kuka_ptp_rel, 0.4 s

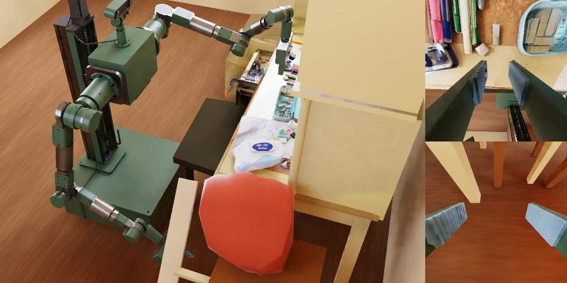R joints 85 -77 -92 -71 19 21 -6, 495 -401 -557, 71 -1 -70, 0 -100 1, 86. L joints -165 -87 123 -69 -45 132 -42, 688 301 69, 0 0 -100, 5 -100 0, 30. Torso joints 393. Base. Camera 1015 -1468 1308, -25 68 -69, 94 35 0

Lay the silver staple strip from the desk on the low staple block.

L: GRIP(30.3)
SET_base({forward 17.3, left -9.0, turn_left 0.00})
